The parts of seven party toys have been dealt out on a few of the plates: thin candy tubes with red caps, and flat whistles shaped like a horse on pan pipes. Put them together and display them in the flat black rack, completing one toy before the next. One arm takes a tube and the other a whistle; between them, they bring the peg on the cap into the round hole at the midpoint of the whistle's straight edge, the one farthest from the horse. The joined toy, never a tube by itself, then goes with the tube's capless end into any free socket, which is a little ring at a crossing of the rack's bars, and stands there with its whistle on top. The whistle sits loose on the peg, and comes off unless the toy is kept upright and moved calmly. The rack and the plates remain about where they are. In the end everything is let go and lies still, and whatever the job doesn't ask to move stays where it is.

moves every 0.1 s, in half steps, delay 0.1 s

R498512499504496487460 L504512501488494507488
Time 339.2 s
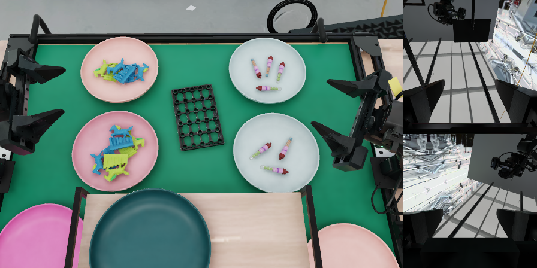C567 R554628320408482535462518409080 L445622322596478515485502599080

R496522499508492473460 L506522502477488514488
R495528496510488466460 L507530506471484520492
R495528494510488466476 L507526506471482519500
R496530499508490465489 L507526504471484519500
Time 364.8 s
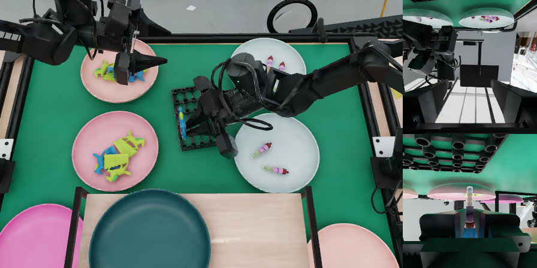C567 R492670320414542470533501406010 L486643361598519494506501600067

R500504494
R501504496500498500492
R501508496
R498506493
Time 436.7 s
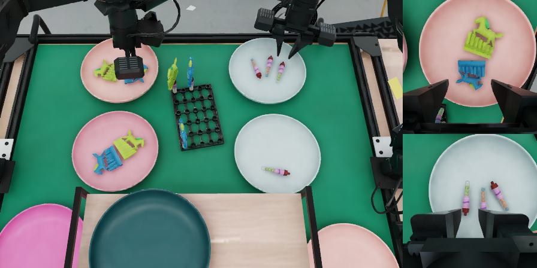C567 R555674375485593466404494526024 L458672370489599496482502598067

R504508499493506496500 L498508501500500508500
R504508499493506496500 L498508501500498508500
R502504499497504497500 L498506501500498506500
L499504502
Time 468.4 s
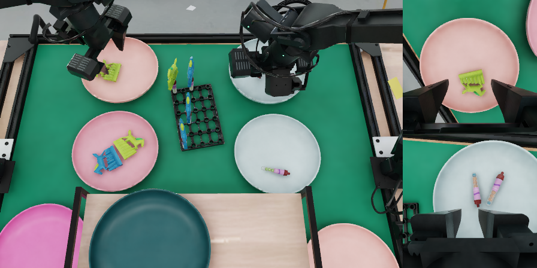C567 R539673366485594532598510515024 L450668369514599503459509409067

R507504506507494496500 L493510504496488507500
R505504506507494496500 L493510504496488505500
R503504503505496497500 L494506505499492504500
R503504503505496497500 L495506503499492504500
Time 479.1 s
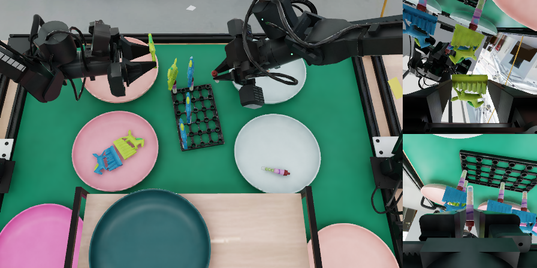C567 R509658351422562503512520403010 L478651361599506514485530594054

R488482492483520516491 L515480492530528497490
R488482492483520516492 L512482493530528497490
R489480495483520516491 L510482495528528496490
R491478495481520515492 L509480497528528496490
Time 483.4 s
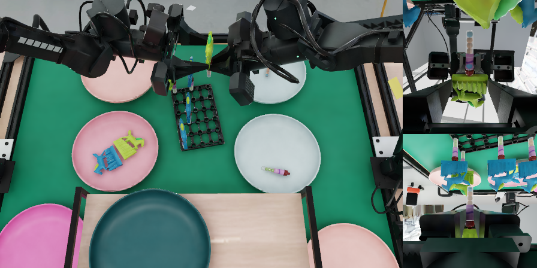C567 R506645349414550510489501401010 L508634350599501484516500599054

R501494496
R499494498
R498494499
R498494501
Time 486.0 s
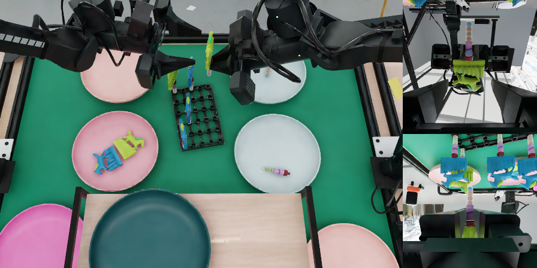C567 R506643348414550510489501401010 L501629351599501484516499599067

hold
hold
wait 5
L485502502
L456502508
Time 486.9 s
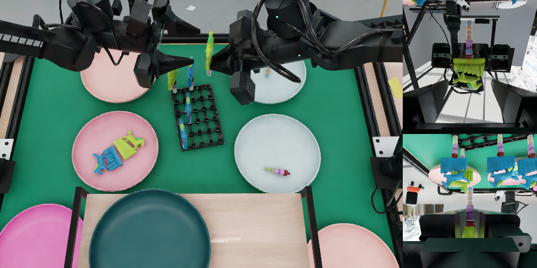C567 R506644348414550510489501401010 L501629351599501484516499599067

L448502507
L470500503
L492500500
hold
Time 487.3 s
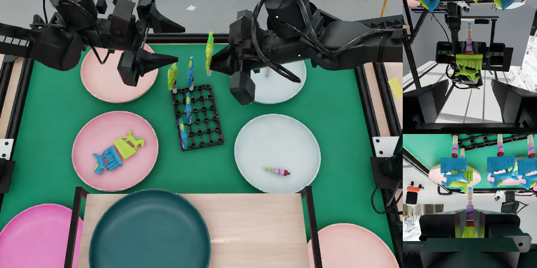C567 R506644348414550510489501401010 L494629352599501484516499599067

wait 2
R495512503
R486546511500502500492
R478584516500506500492
R478610516498506499492
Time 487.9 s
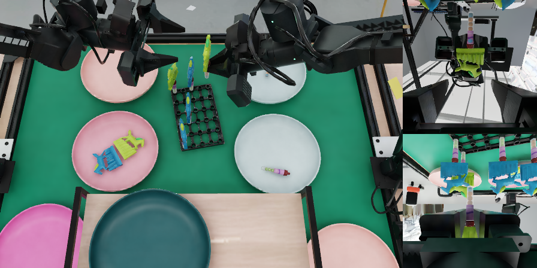C567 R503652350414550511488501401010 L494629352599501484516499599067

R485612514498508501492
R493598508
R499566504
R501526502
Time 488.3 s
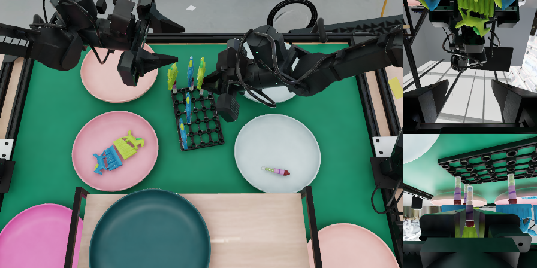C567 R502671352414550514484500401010 L494629352599501484516500599067

R502506501
hold
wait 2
R500506500
R500512500
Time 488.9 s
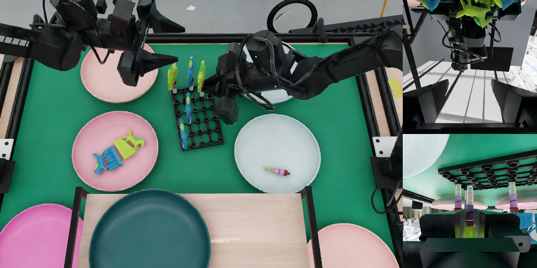C567 R502672352414550514484500401010 L494629352599501484516500599067

R502516501501502498492
R501512502
R501508502
R501508502
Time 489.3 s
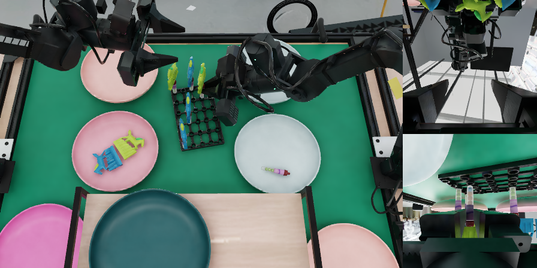C567 R502674352415550514484501401010 L494629352599501484516500599067

R498506499
R496502499
R497500497
R500502494
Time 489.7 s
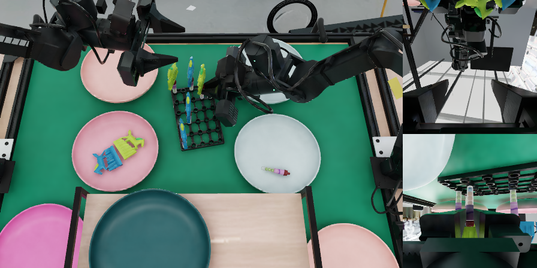C567 R502675352415550514484501401010 L494629352599501484516500599067

R505502497
R506502500
R505502504
R503504505
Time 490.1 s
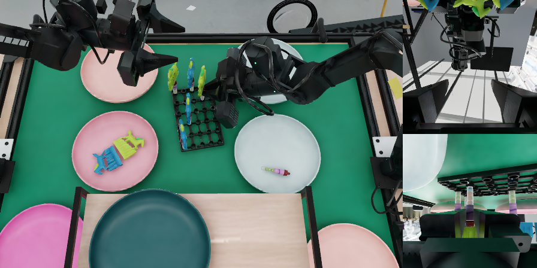C567 R502675351415551514484501401010 L494629352599501484516500599067

R500502506
R497502503
R496502501
R497502497
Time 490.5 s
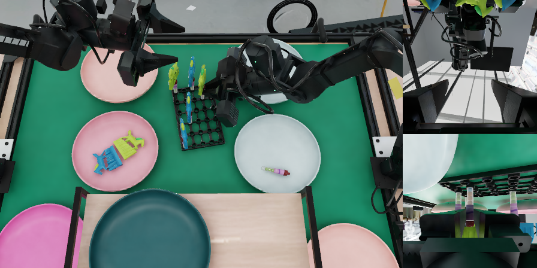C567 R502676352415551514484500401010 L494629352599501484516500599067

R499504498
R500508500
R500506500
hold
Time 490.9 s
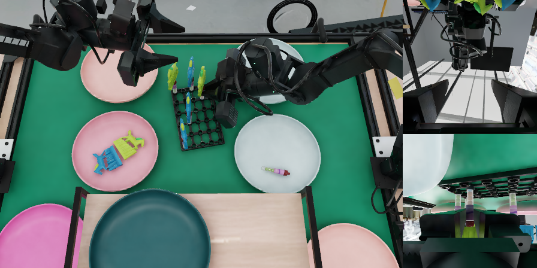C567 R502677352415550514484501401010 L494629352599501484516500599067

hold
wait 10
R500500500500500500516
R499500502500500500516
R500498500500500500513
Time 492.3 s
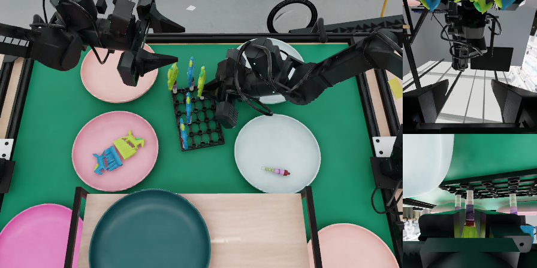C567 R502677352415550514484501401023 L494629352599501484516500599067

hold
hold
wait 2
R509496498
R515492498
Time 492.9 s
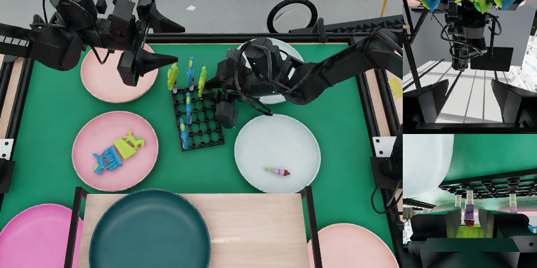C567 R503677351415551514484501401024 L494629352599501484516500599067

R517488499
R516490496
R516490496
R513492498
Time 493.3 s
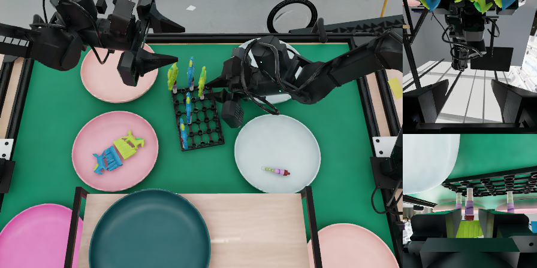C567 R506675351415551514484500401024 L494629352599501484516500599067

R518488497
R522486496
R525484495
R524484497
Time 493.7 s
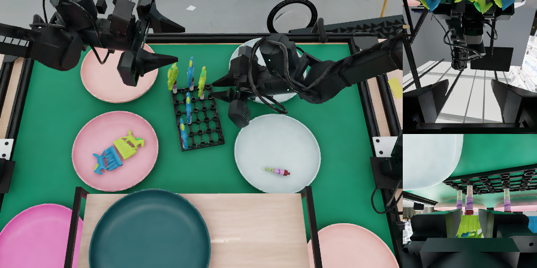C567 R510672350415551514484500401024 L494629352599501484516500599067

R515488498
R509494498
R502498499
hold
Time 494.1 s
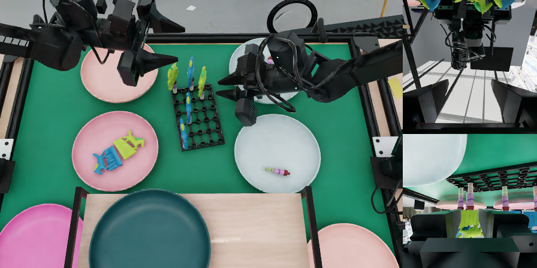C567 R512670350415551514484500401024 L494629352599501484516500599067

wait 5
R508500494488510498500 L495508494499496510500
R515502486478522497500 L488518490497492518500
R518502480472528496500 L485520487496492522500
R518502480472528496500 L486522485494492521500
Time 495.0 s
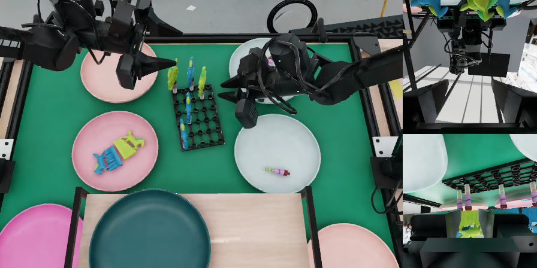C567 R514670348418554519472490405024 L492632350599511488512503599067

R518502480472528496500 L486520485494492521500
R520504483472528496500 L486520483496492522500
R520502483474528496500 L485522487496492522500
R520502483474528496500 L486520485496492522500
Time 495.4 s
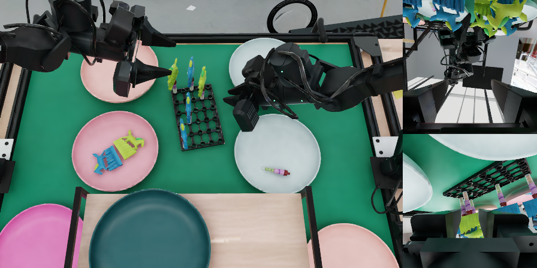C567 R518670344423560523454474415024 L489636347596525492506509599067

R519502479471526498500 L484522485494492521500
R518502480472526496500 L484520485494492521500
R518502480472528496500 L483520487494492521500
R518502480474528496500 L485518487496492522500
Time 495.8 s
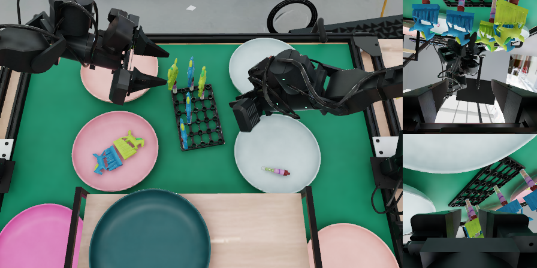C567 R522670340430567526438461432024 L485640344592539496499513599067

R518502480474528496500 L486518485496492522500
R518500480471526498500 L486520485495492524500
R518500480471528498500 L486518485496492522500
R520502481472528496500 L484520485494492521500
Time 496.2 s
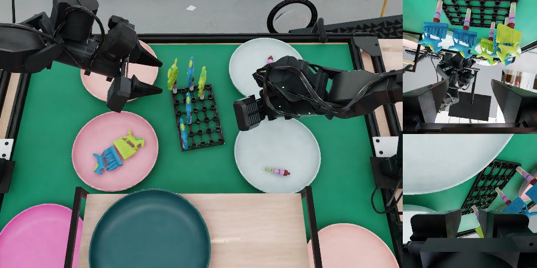C567 R526671337437573526425452454024 L482644341585553499491515598067

R518502480474528496500 L483520487494492521500
R520502481474528496500 L483520487494492521500
R518502480474526496500 L483518487496492522500
R518502480472528496500 L484518485496492522500
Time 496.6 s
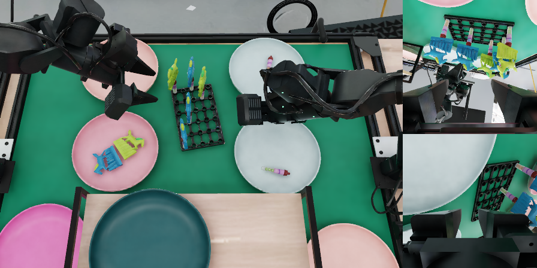C567 R530671333444579524417448479024 L479648338576565501484517597067

R518502480472528496500 L484518485494492521500
R518500480472528496500 L484520485494492521500
R519502479472526496500 L486518485494492521500
R518500480474526496500 L486520485495492524500
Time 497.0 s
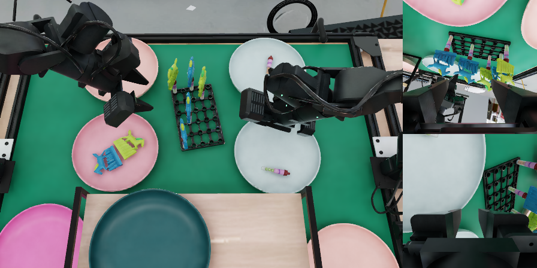C567 R533671329451585519414449505024 L476651335565576502476518595067

R519502479474528496500 L484518485495492524500
R519502479474528496500 L484520485494492521500
R519502479471528498500 L483520487494492521500
R518502480472528496500 L483520487494492521500
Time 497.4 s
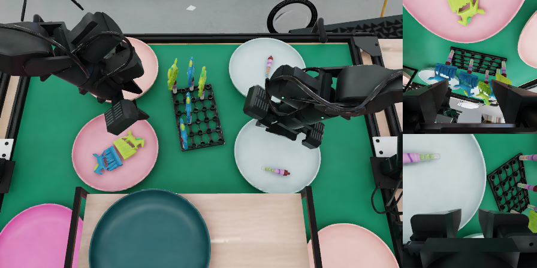C567 R537671325456589513416455531024 L472655332552585502468518593067

R517502480472528496500 L484520485496492522500
R518502480474528496500 L484520485496492522500
R519502479474526496500 L484520485493492523500
R519502479472526496500 L486520485493492523500
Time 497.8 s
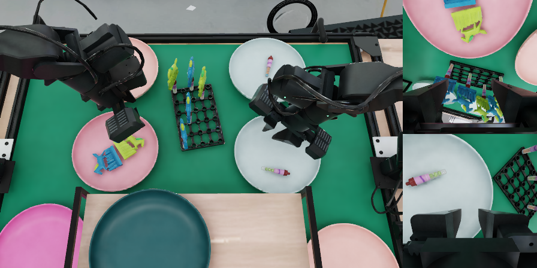C567 R541671321460592505424464554024 L469659328538592501461515591067

R519504479472528496500 L486520485496492522500
R517504478472528496500 L484520485496492522500
R517504478474528496500 L483520487494492521500
R517504480474528496500 L485520487494492521500
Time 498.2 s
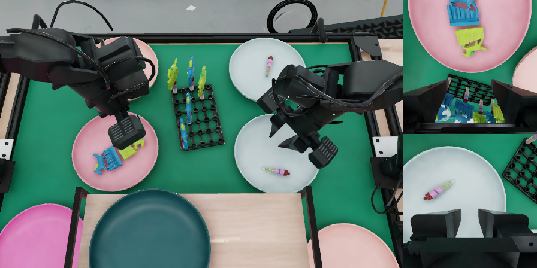C567 R544672317463593495435478573024 L465663325523597499454512588067

R510504486484516497500 L492512491496496513500
R510502486484514497500 L492510491498496512500
R511502485482516497500 L490514491498496514500
R510504486484518497500 L490514493496496513500
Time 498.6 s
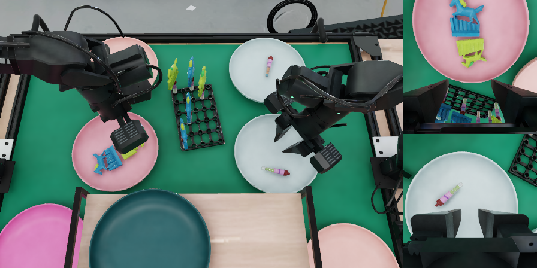C567 R547672314464592488445489583024 L463666323513599497450509586067

R508504486486516498500 L492512493497496511500
R508504488485516500500 L492510493497496511500
R508504488484516499500 L492512491496496513500
R507504490486512498500 L495510494497496510500
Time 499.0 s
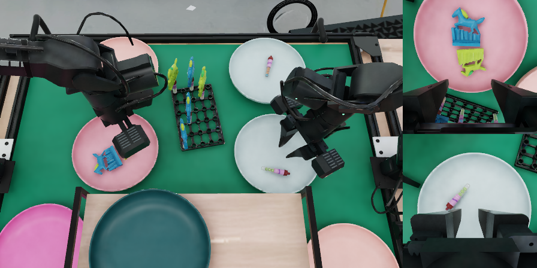C567 R549673311463591483456499590024 L462668322505600495447507584067

R505502491490510499500 L495508494500496508500
R505504491490510499500 L495508494500498508500
R507504492490512497500 L495508496497496510500
R505504491490510497500 L495508496498498508500
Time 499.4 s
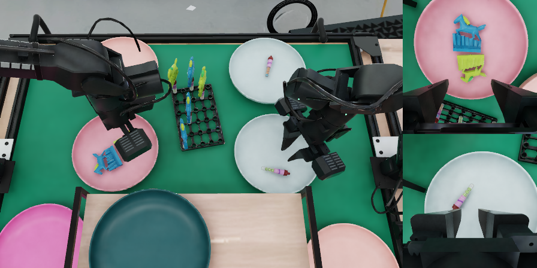C567 R550674310463590480463505593024 L460670321499600494445504583067

R504504493490510499500 L495508496498498508500
R504504493492506500500 L497506497
R502504494494508500500 L499506498498498506500
R502504494492508498500 L499508498498498506500
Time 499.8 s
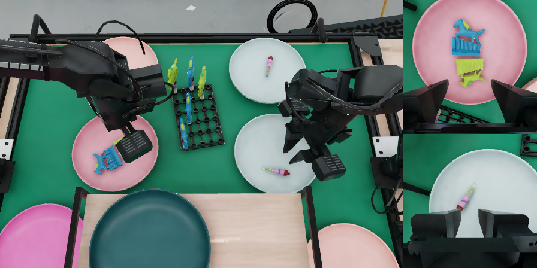C567 R550674309462590477468510594024 L460671320494600493443503582067

R502506494490508497500 L497508497498496508500
R502506494492508500500 L497508497498496508500
R500506492492510500500 L497508497498498506500
R502508492490510497500 L497506497498498506500
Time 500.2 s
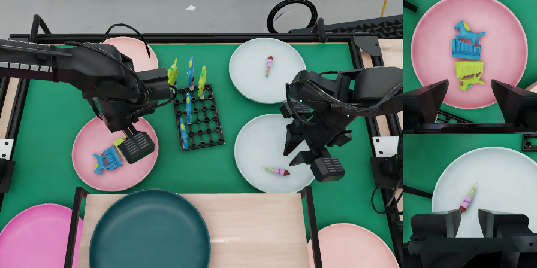C567 R551675307461589474474516595024 L459673320489599492441501581067

R499504496494506498500 L499504498
R501504496496504499500 L499504498499498504500
R499506498494506500500 L499506498498498506500
R501506498
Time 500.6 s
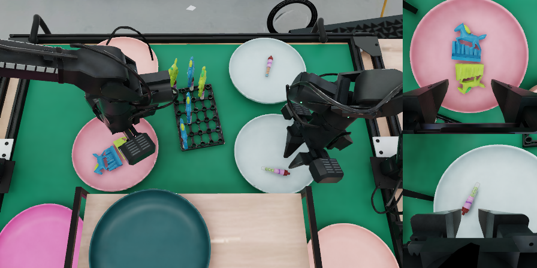C567 R551676306461588472478520595024 L459674320487599491440500580067

hold
hold
hold
hold
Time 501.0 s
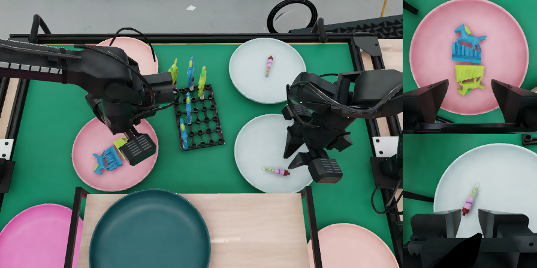C567 R551677306460587472480522595024 L458674319486598490440499580067

R497506497502500499505 L498508499
R493510496502500501505 L500514500501502498500
R493512496 L498516499
R495512496 L499514498
R495512496 L499514498
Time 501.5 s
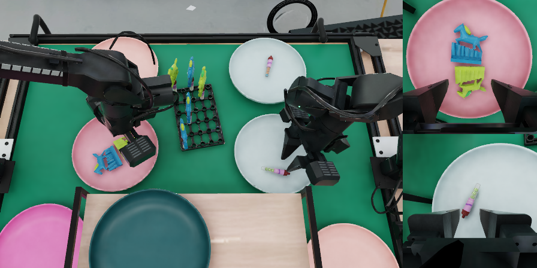C567 R550679305460587472479520596029 L458677319486599490440500580067

R495510496 L498514499
R494508498 L498512499
R495510496 L498510499
R495508496 L498510499
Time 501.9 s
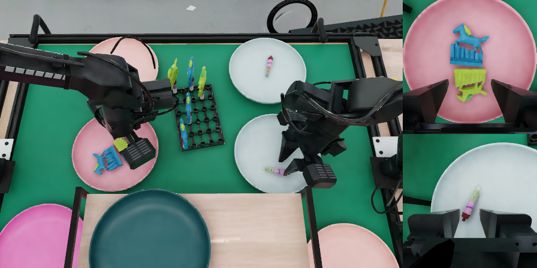C567 R549680305460587472479521596029 L458679319486599490441500580067

R497508497 L498510501
R497508497 L498510499
R497510497 L498510499
R498506499 L500506500
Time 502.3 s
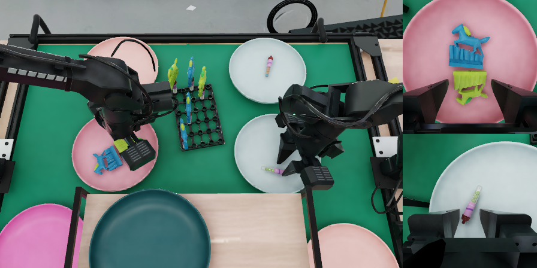C567 R548682304460587472479521596029 L458681319486599490441500580067

R498506499 L498506499
R498508499 L498508499
R497508497 L498510499
R497508497 L498510501
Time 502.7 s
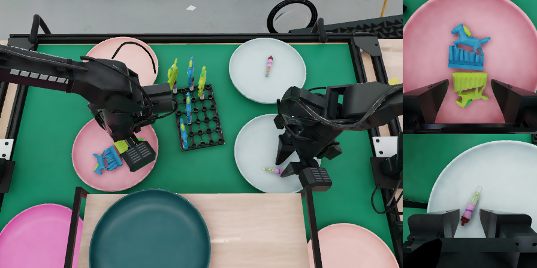C567 R547683304460587472479521596029 L458682319486599490441500581067

R495508496 L498510501
R496506499 L500506500
R501504498
R502504501
